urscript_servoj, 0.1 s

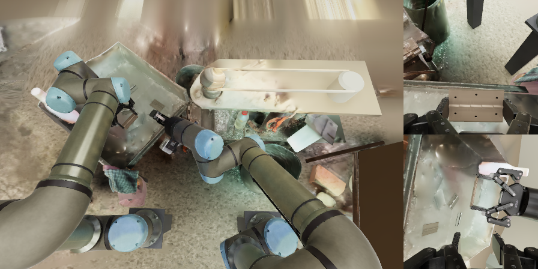R joints 115 -90 131 -186 -68 63, 406 186 761, 53 67 -52, 14 54 83, 45. L joints 94 -85 104 -94 -110 -48, 431 329 675, -24 -35 -91, -82 57 -1, 74. Camera 77 0 1461, 35 2 -94, 2 -100 -1
servoj([2.0065, -1.5774, 2.2790, -3.2475, -1.1829, 1.0951]) # right
rq_move(123) # right
servoj([1.6339, -1.4853, 1.8194, -1.6384, -1.9184, -0.8402]) # left
rq_move(40) # left

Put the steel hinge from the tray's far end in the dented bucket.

servoj([2.1204, -1.3395, 2.1787, -3.4559, -1.2405, 1.2773]) # right
rq_move(124) # right
rq_move(158) # left
